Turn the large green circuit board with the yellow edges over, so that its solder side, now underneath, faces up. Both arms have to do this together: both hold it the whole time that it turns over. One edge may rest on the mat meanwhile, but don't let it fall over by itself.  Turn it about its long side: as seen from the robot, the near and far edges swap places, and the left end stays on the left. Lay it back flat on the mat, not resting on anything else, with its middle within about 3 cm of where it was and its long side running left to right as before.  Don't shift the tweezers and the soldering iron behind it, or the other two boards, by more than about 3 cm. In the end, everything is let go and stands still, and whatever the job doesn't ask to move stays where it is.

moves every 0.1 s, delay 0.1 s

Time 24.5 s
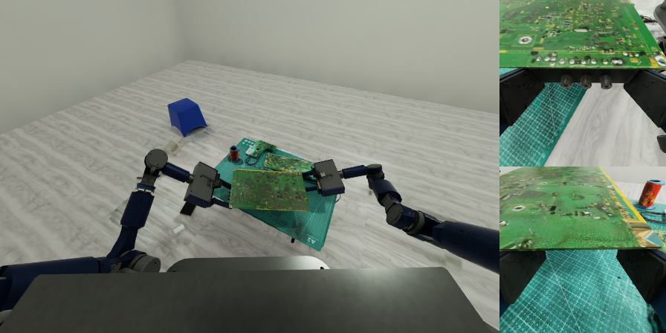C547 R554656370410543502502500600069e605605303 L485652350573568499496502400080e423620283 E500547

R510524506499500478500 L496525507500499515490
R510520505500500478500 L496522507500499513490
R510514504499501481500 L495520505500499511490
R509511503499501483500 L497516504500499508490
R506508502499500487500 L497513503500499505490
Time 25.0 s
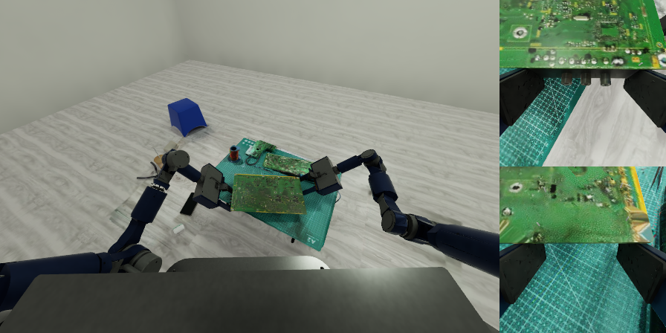C547 R560666373433574502502500600069e602607301 L484663353557582499497501400080e424618286 E500547

R504506501500500491500 L498511502
R502503501500501496500 L499508501
R501502500 L499504500
L499502500
hold
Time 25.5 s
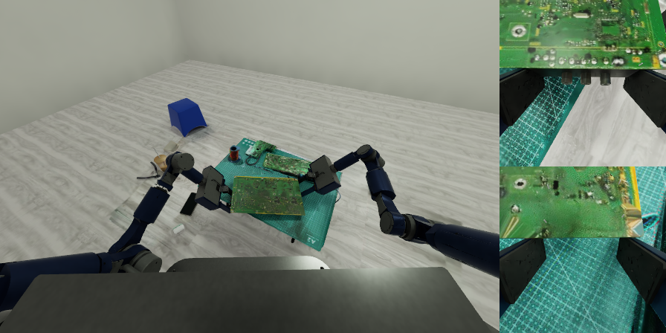C547 R561668373438579502502499600069e602607301 L483666353555583499498501400080e424618286 E500547

hold
hold
L500501500500500500514
L499501500500500500508
R502500500 L498500500
R505499500 L497501500
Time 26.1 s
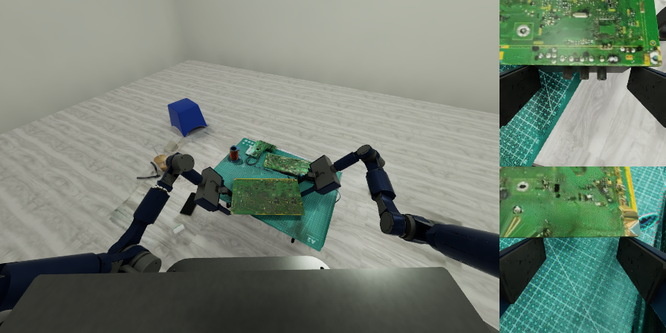C547 R561667373438579502502499600069e602607301 L481668352554584499498500400087e423619286 E500547

R506497500 L495500501
R506496500 L494500500
R506494500 L494499500
R506493500 L494498501
R507489500 L493494501
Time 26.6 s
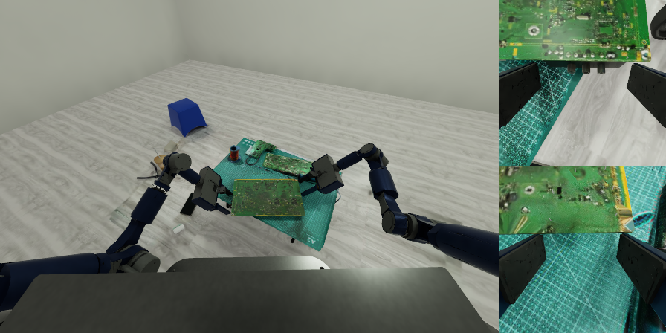C547 R563665373438578502502500600069e603607301 L479667353554584499498500400087e422619286 E500547

R507485500 L493490500
R508479500 L492482500
R508474500 L492475500
R508473500 L492468501
R508473500 L492464501
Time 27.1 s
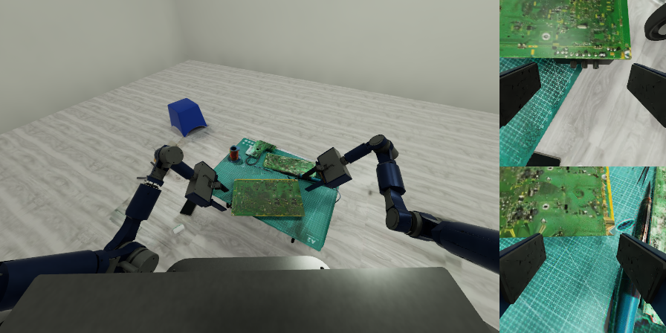C547 R567653373438578502502500600069e605605303 L475656352554584499498500400087e421617288 E500547

R507477500 L493468501
R506482500 L494474501
R503491500 L497486501
R501498500 L500496501
hold
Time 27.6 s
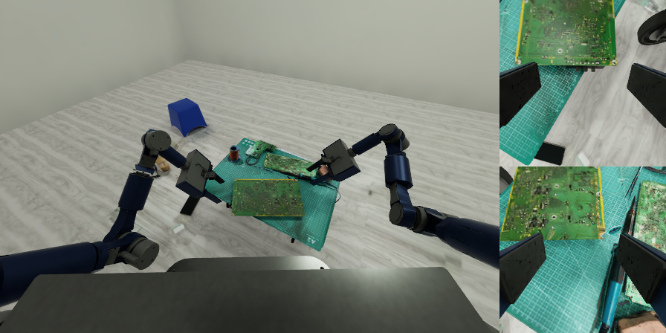C547 R569645373438578502502499600069e607602304 L473644353555584500498501400087e421614292 E500547

hold
hold
hold
hold
hold
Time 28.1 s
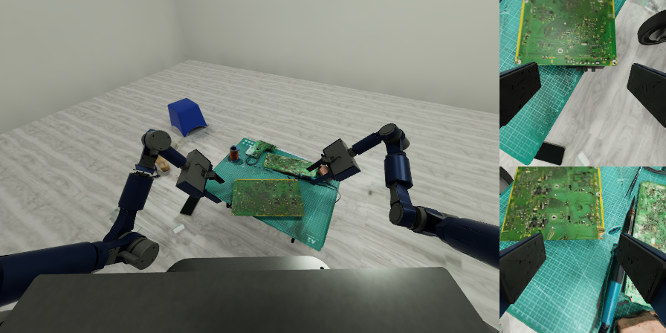C547 R569645373438578502502499600069e607602304 L473644353555584500498501400087e421614292 E500547

hold
hold
hold
hold
hold
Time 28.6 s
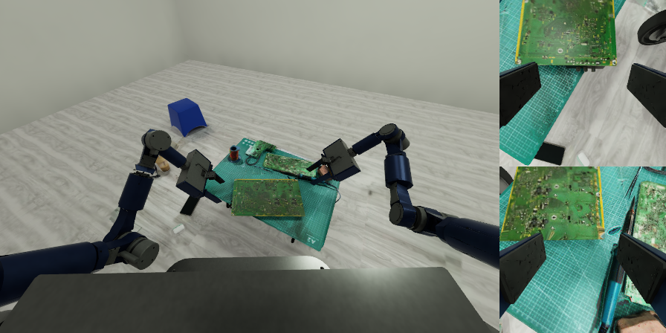C547 R569645373438578502502499600069e607602304 L473644353555584500498501400087e421614292 E500547

hold
hold
hold
hold
hold
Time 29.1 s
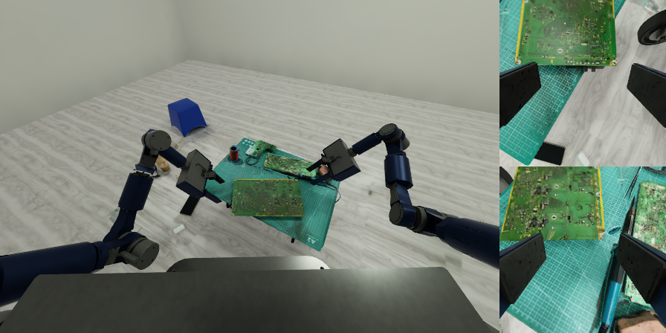C547 R569645373438578502502499600069e607602304 L473644353555584500498501400087e421614292 E500547

done
